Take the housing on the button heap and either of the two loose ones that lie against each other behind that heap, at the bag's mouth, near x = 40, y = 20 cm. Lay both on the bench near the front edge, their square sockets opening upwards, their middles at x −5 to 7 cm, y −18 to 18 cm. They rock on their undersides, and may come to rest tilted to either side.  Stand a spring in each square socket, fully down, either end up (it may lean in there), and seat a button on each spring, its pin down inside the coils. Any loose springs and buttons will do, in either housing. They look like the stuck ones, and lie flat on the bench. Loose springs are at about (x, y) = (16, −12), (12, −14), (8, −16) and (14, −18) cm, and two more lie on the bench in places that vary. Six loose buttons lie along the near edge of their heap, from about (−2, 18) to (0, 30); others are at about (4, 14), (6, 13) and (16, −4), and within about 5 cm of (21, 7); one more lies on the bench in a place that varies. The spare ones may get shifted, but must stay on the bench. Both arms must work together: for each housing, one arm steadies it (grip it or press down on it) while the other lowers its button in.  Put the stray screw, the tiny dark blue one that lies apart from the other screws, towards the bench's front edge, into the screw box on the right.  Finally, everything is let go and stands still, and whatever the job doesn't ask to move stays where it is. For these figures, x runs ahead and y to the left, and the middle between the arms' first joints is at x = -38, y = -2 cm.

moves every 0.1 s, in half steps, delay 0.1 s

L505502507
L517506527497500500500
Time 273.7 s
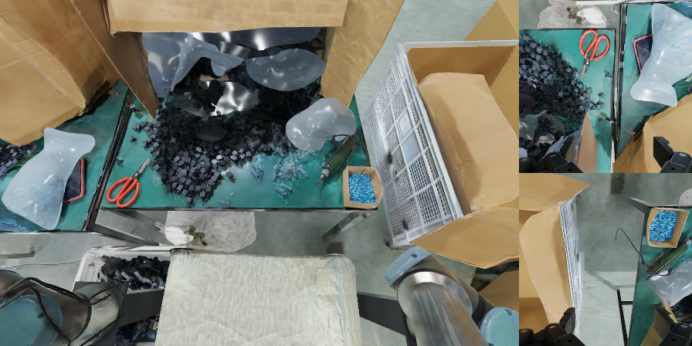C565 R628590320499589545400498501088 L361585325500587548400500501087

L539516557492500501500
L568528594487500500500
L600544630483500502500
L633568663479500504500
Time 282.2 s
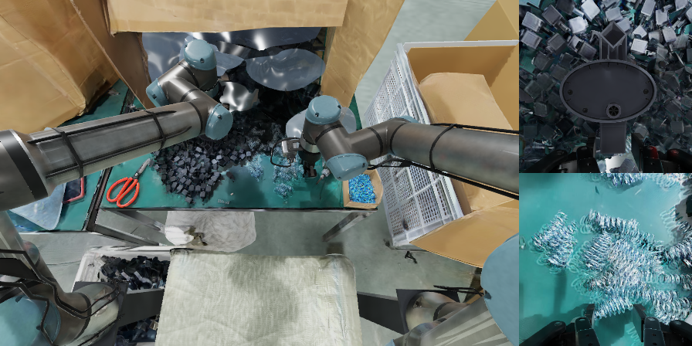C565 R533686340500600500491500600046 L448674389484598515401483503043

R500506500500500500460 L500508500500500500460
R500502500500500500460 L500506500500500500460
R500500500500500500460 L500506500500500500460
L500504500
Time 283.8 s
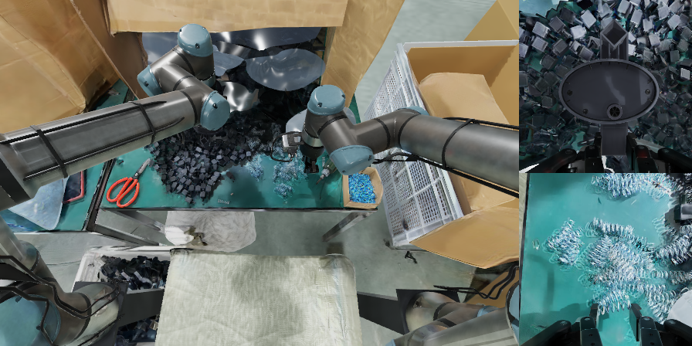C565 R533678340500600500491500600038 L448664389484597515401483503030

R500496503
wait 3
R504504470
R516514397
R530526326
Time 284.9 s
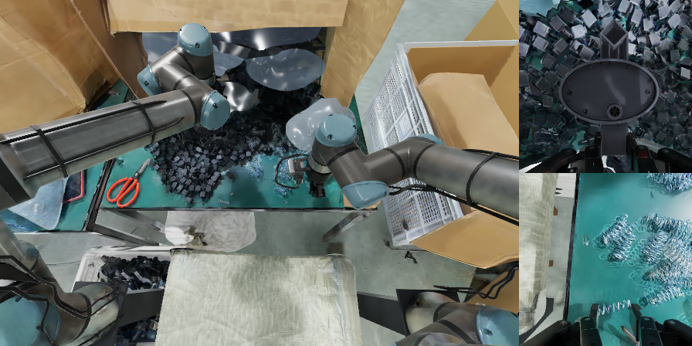C565 R537680318500600500491500600038 L448664389484597516401483503030

R507508469
R503504484
R502504491
R501502496
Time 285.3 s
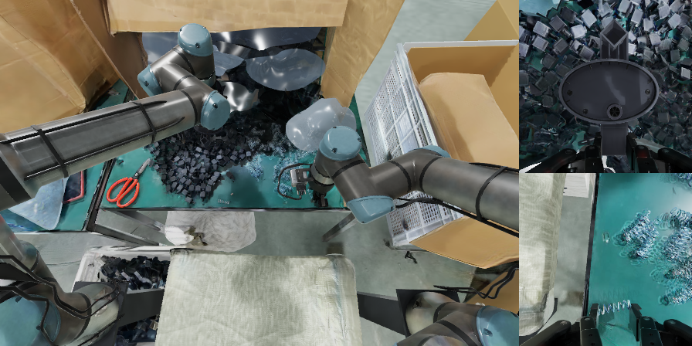C565 R538681315500600500491500600038 L448664389484597516401483503030

R501502496
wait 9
L535508477498498496490
L622528416496498489490
L724554329491498480490
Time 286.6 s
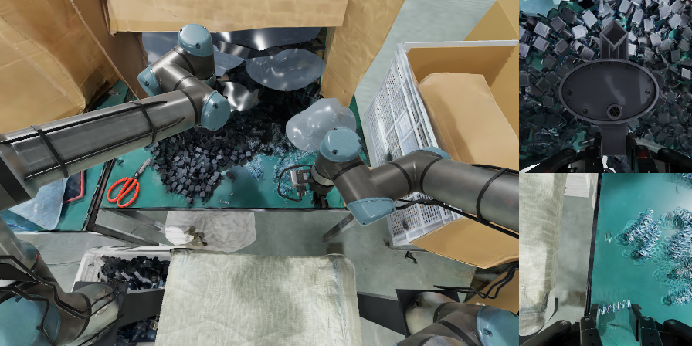C565 R538681314500600500491500600038 L450665387485598515401484502030

L708550339492498481490
L663540370493498484490
L690548320488498483490
L642536360490498487490
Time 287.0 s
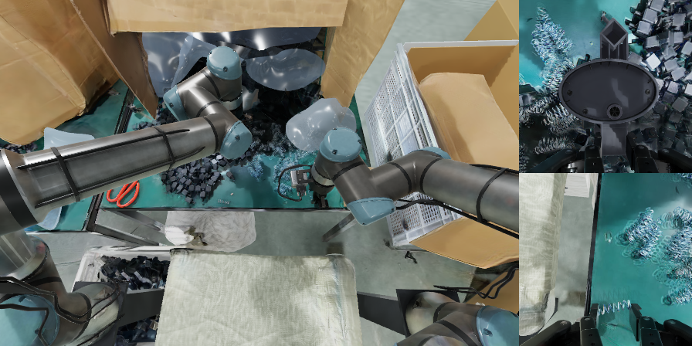C565 R538681314500600500491500600038 L474671369492599512400492502030

L675544307487498484490
L631534349489498488490
L617532353490498490490
L579522397494500492490
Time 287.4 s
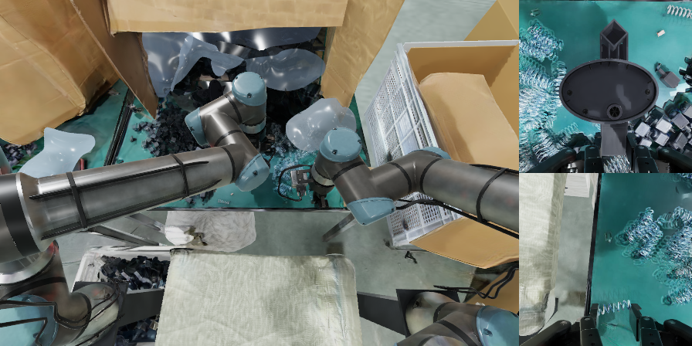C565 R538681314500600500491500600038 L493675349498600507400498502030

L550514432495500496490
L527508463
L512502482
L506500492
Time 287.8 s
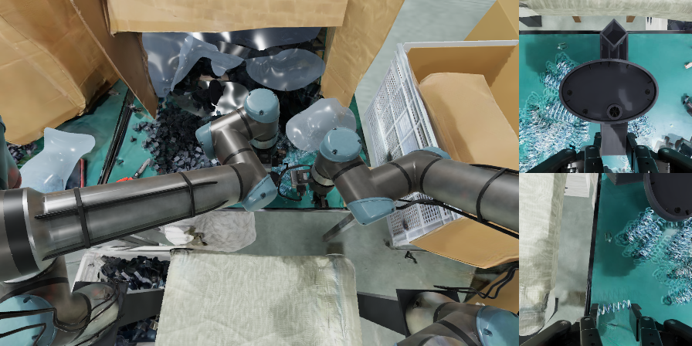C565 R538681314500600500491500600038 L498677341499600505400499502030

L504500495
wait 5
L499508502
L500516503503500500490
R500512500 L500520503
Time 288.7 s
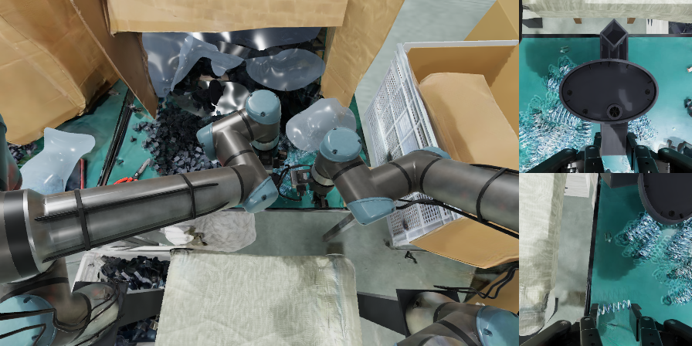C565 R538681314500600500491500600038 L499677340500600505400499502030

R500524500 L499524502
R499536502 L499524502
R500534500 L499518502
R501528498 L499516502
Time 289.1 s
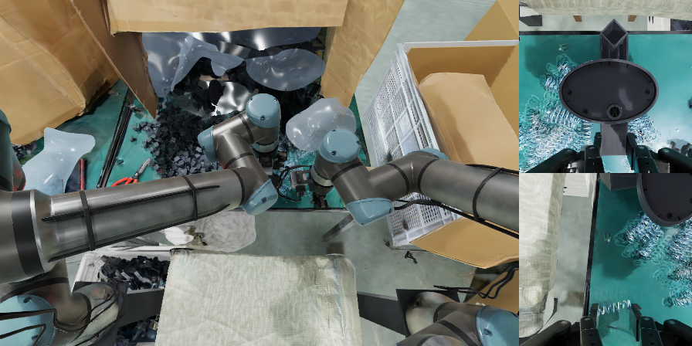C565 R538684314500600500491500600038 L499680340500600506400500502030

R501520498 L499514502
R501514498 L500512500
R501510498 L498508499
R501508498499500502514 L498506499500500500518
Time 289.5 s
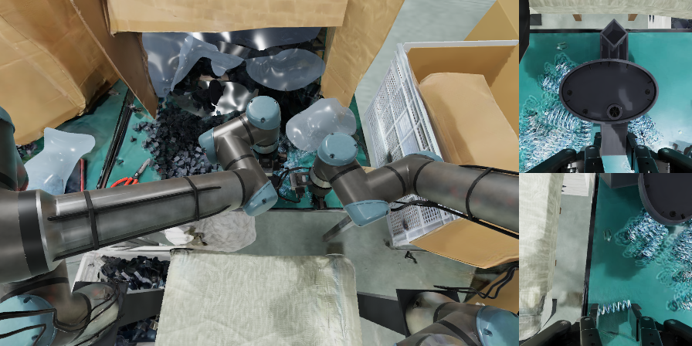C565 R538686314500600500491500600038 L499681341500600506400500502030

R501504498499500502508 L497504500500500500518
R501504498500500500508 L499502502500500500518
R500502497498500499508 L499502502500500500518
R498476499498500499505 L494460498498500499516
